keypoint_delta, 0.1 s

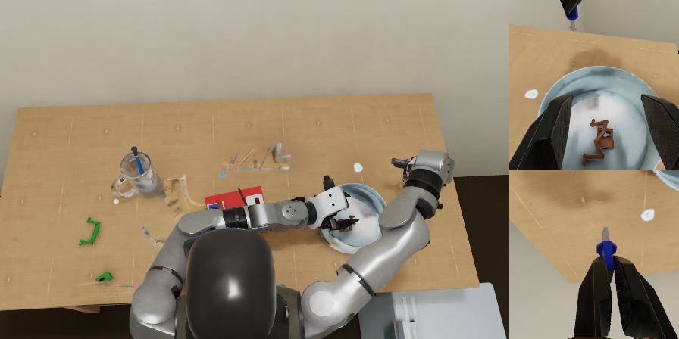R 365 894 370, 7 94 34, -98 -1 21, 6. L 225 899 287, 89 40 23, 25 0 -97, 53. Camera 1046, 1 92 39, 100 -1 0

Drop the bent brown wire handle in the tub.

R500500500494500501505500499 L502498497502497492502498501
